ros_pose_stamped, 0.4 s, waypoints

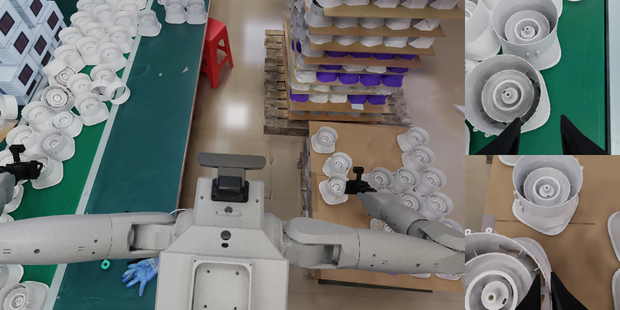R 419 -595 169, 63 1 -77, 2 -100 0, 9. L 293 811 458, 65 9 -75, 12 -99 -1, 35. Camera -187 -15 1496, 49 2 -87, 5 -100 1
right_pose: {position: {x: 0.4193, y: -0.5947, z: 0.1690}, orientation: {x: -0.942, y: -0.007, z: -0.336, w: 0.005}}
right_gripper: {position: 0.0093}
left_pose: {position: {x: 0.2931, y: 0.8109, z: 0.4577}, orientation: {x: -0.934, y: -0.055, z: -0.351, w: 0.025}}
left_gripper: {position: 0.0354}

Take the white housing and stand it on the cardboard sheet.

right_pose: {position: {x: 0.4191, y: -0.6059, z: 0.1450}, orientation: {x: -0.940, y: 0.008, z: -0.341, w: -0.003}}
right_gripper: {position: 0.0000}
left_pose: {position: {x: 0.2905, y: 0.8106, z: 0.4541}, orientation: {x: -0.936, y: -0.056, z: -0.347, w: 0.018}}
left_gripper: {position: 0.0363}
